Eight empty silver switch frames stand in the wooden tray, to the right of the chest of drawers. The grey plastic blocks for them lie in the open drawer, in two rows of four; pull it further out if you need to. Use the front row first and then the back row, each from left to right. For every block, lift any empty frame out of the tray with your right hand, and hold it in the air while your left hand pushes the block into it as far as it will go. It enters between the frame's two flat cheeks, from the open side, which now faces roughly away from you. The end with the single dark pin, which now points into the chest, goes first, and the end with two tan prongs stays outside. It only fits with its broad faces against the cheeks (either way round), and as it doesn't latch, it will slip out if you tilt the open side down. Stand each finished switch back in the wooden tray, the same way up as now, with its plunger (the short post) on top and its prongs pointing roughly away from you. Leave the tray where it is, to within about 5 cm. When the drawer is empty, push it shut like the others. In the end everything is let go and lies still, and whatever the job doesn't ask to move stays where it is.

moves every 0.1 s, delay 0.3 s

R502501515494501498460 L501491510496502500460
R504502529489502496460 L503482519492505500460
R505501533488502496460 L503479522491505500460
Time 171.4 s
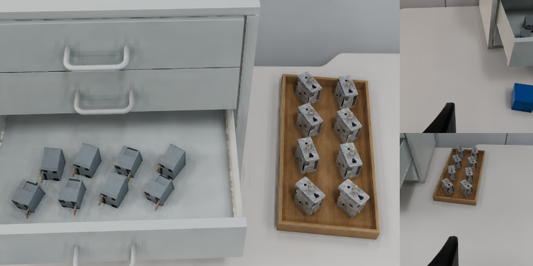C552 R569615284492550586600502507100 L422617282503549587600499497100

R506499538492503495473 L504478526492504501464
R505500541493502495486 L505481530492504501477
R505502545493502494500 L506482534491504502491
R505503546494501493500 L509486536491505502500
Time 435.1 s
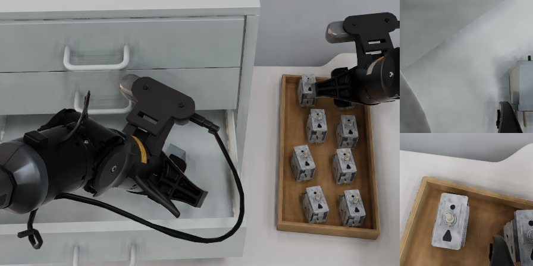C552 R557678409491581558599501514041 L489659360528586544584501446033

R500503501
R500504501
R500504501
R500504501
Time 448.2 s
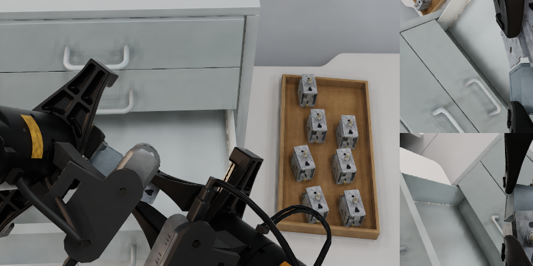C552 R485617328431518570544433560025 L474614335523581554439555442020

L510498500
L508497501
L506493503501500498490
L505491504501499497490
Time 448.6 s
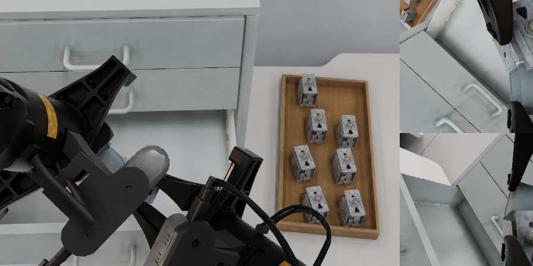C552 R485617328431518570544433560025 L474613334519585549430546446020

L504492503504494490490
L504494502506490484490
L503495501507489482490
L503494501507490483490
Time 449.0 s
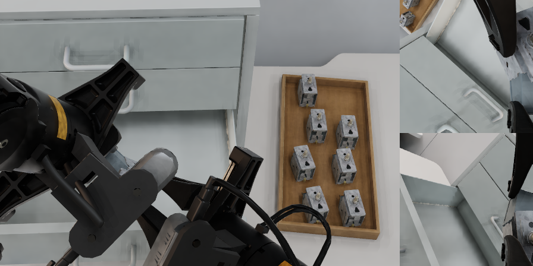C552 R485617329431518570544433560025 L476614334518586548430545445020

L503494501507491484490
L503493500506492485490
L503492501505495489490
L503491502504498493490
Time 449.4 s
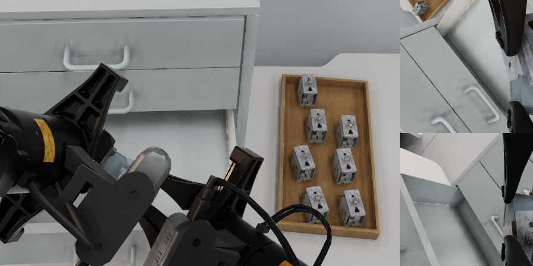C552 R485617329431518570544434560025 L476615333525581553444557440020

L503491502504499495490
L503491502504500496490
L502490502504500496490
L503491502504500497490
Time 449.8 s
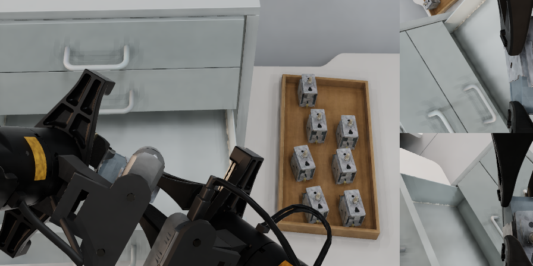C552 R485617329431518570544434560025 L476616333528578556452562438020

L503491502503500497490
L503491502503500497490
L503491502503501497490
L503491502503501497490
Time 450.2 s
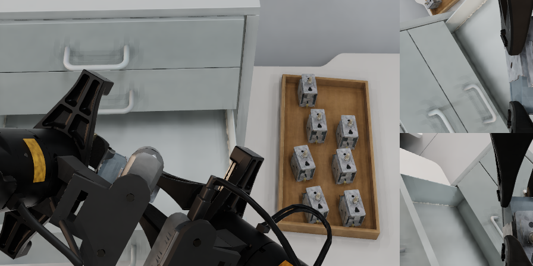C552 R485617329431518570544434560025 L476615333528577557453563438020

L503491502503501497490
L502491503504501497490
L502491502504501497490
L500490500504500497490
L498490498503500496490
L499490497503500496490
L500491497503500496490
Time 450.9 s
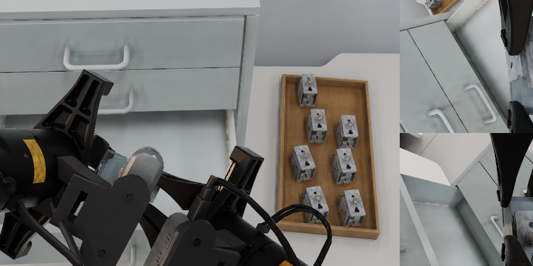C552 R485617329431518570544433560025 L476615333528577557453563438020

R501501502 L502492498503500496490
R501501502 L502493499503500496490
R501501501 L505495500502501496490
R501501502 L507496500501502496490
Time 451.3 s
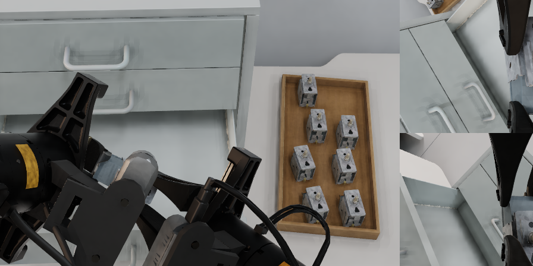C552 R485617328430517570544433560025 L475615332529576558454564439020

R501501502 L509497501501502496490
R501501502 L510498502501502496490
R502502501 L511499503501502497490
R502502501 L511499503501502497490
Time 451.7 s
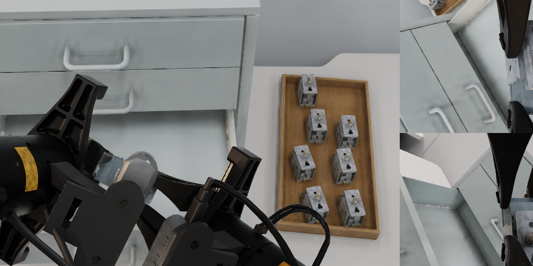C552 R485616328430517570544433560025 L476615332530576558455565439020

R502502501 L509498503502502497490
R502502501 L507496502502501497490
R502502501 L506496502502501498490
R501502501 L505496502502501498490
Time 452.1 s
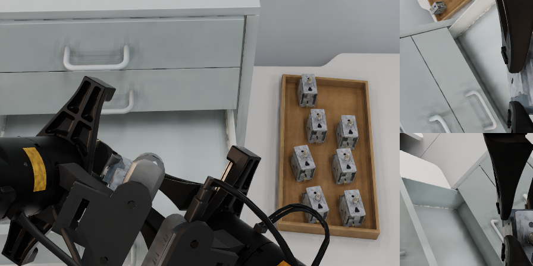C552 R485616328430517570544433560025 L478616332531576557455565439020

R501502501 L506496502502501498490
R501502500 L506496502502501498490
R501502500 L506496502502501497490
R501502501 L505496502502501497490
R501502501 L505496502502501498490
R501502501 L505496502502501498490
R501502501 L505496502501501498490
R501502501 L505496502501501498490
R501502501 L505496502502501498490
R501502500 L505496502502501498514
R501502500 L505496502501501498514
R501502500 L505496502501501498512
R501502501 L505495502502501498500
R501502501 L505494502502501497500
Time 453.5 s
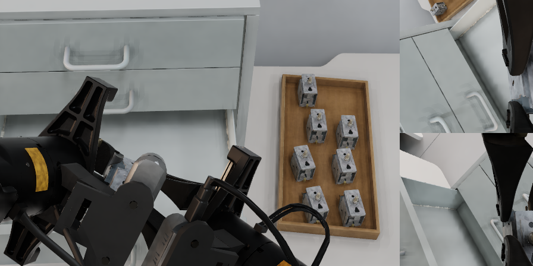C552 R485616328431517570544433560025 L478616332532576557455565439026

R501502500 L505494502502501497500
R501502500 L505494502502501497500
R501502500 L497494502502501498500
R501502500 L490494502502500498500
R501502500 L484493501502500498500
R501502500 L480491500503499497500
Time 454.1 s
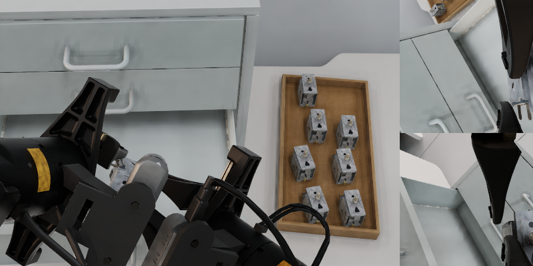C552 R485616328431517570544433560025 L478617332532576557455565439032

R501502501 L487491500503500497500
R501502501 L494491501503500497500
L499491501503500497474
L500491502503500497474
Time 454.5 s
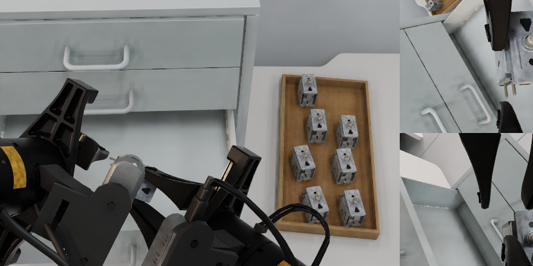C552 R485616328430517570544433560025 L473617332531576557454564438032

L501491502503500497486
L501491502503500497500
L501491502503500497500
L501491502503500497500
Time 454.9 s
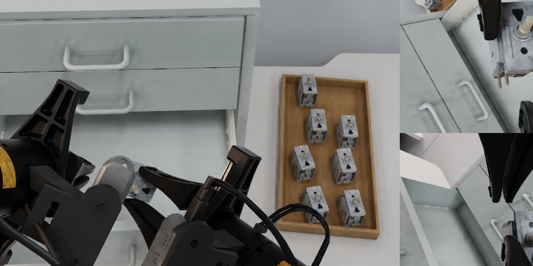C552 R485616328430517570544433560025 L472617332531576557454564439004

L501491502503500497500
L505495501503500498500
L510500500
L512505500
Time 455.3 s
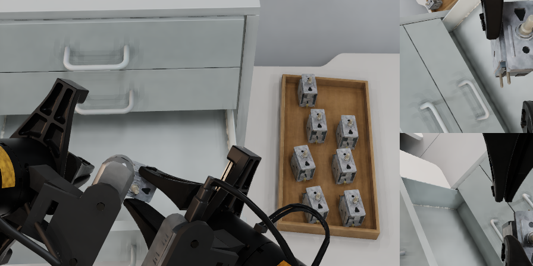C552 R485616328430517570544433560025 L472617332532576557455565439002

L512507500
L511509500
L511511500
L508509500
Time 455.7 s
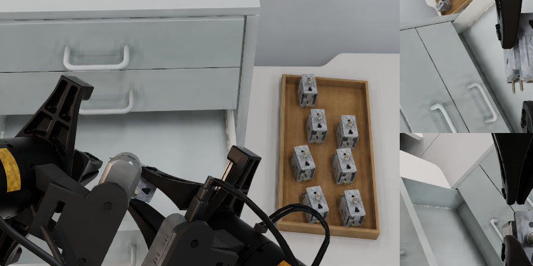C552 R485616328430517570544433560025 L475615332534573559457568441002

L505507501
L499504501
L495502501
L493501501
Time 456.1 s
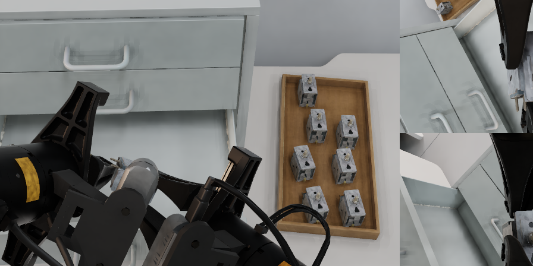C552 R485616328431517570544433560025 L477616332534573559457568441002

L492499501
L492498500
L491497499
L491497498
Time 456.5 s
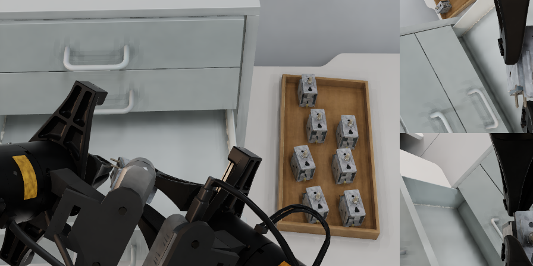C552 R485617328431517570544433560025 L476616332533573559456568441002

L493499498
L496501498
L498501498
L498501498
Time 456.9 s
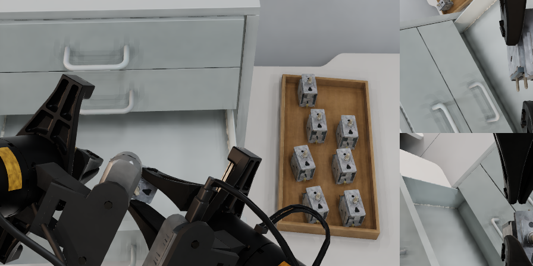C552 R485617328431518570544433560025 L474615333534573560456568441002

L498502498
L498501498
L498501498
L498501498
L498501498
L498501498
L499501499
hold
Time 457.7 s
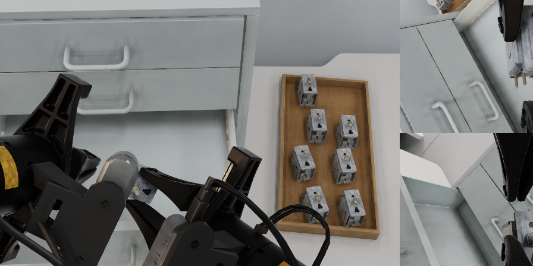C552 R485617328431518570544433560025 L474615333534573560456568441002

hold
hold
R513505504500502500490 L493496500
R525511509499504500490 L487493501
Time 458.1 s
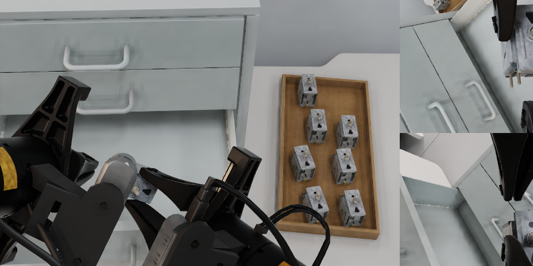C552 R485617328431518570544433560025 L473615332533574559456567441002

R534514516497507499490 L489493501
R535511521495508499490 L495495500
R532507522495509500490 L499496500
R532508523494509500490 L498500500498496496500
R533510523493509500490 L497503500496492493500
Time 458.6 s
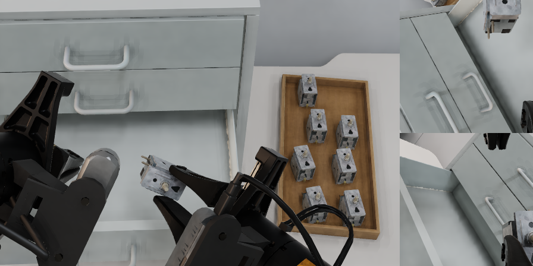C552 R493621332435520574547435559025 L470614332533574558456567440002

R534512524492510500490 L495506500495488491500
R523508515495506500490 L497506499496491493500
R522508516494507500490 L497507500496490492500
R524510520493508501490 L496507501496489492500
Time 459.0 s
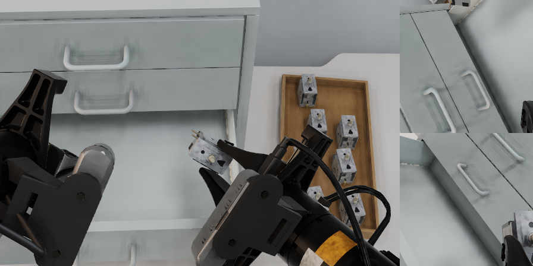C552 R502623340443523579554438557025 L469614332533574558459567438002

R530512525491510501490 L495508501496487490500
R531513528490511502490 L495509500495486489500
R530514529489510503490 L494509500495486489500
R528514528489510503490 L495509500495486489500
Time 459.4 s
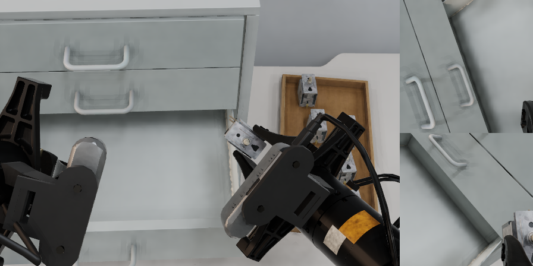C552 R511625346451528583561443555025 L468617332532576557471565430002

R527515528488510504490 L495509500495486489500
R527515529488510504490 L495510500495485488500
R525514528489509504490 L495509500496486489500
R524515528489509504490 L495509500495485489500
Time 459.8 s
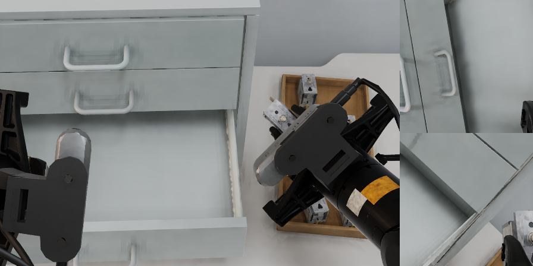C552 R523630357462536585572453552025 L466621331530577556490561422002

R523516530488510505490 L495510500495485489500
R521515528489509504490 L495509500496486489500
R521516528489510505490 L495510500496486489500
R521517530488510505490 L495510500496485489500
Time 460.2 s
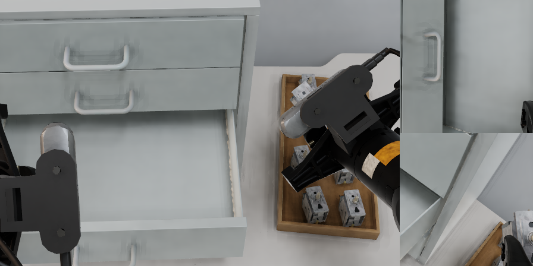C552 R532634367470544585580464547025 L464624330529578556509556418002

R520516528489510505490 L496509500496486489500
R520517529489510505490 L495510499495486489500
R520518530489510505490 L494510499495485489500
R518518528489510505490 L495510499496486490500
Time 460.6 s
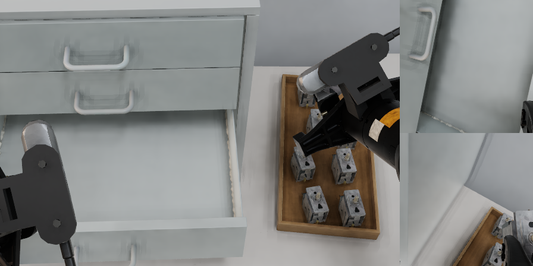C552 R539639378477552582588475540025 L462628329529578555528549417002

R519519528489511504490 L495510499496485490500
R519521529489512504490 L494511499496485490500
R517519526490511504490 L494510499496486491500
R517521526490512504490 L493512499496486490500
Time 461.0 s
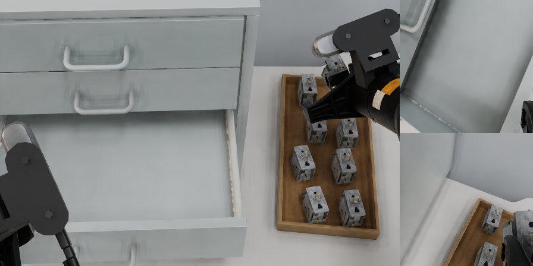C552 R545645388483560578594485531025 L460632328528579554545539420002

R518523527490513503490 L493513498496485490500
R516520523491512503490 L494511499497486491500
R517522522491514503490 L494512498496485490500
R517522522492515502490 L493513498496485491500
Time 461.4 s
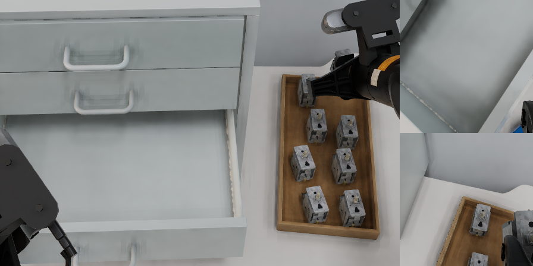C552 R550652398490567574598494519025 L458636327527580553560529426002

R516520519493514502490 L494512499496487492500
R512512510495509500490 L494515498496486491500
R508504503497504499490 L493517497495485491500
R505499500 L494517497495486492500
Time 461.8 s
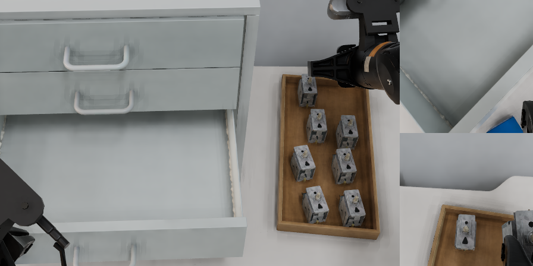C552 R554660406498573569600500503025 L455640326526581553574518436002

R503497500 L495516497496488493500
R503497499 L496514498497490495500
R503497499 L496513499497492496500
R503497499 L497512499497493497500
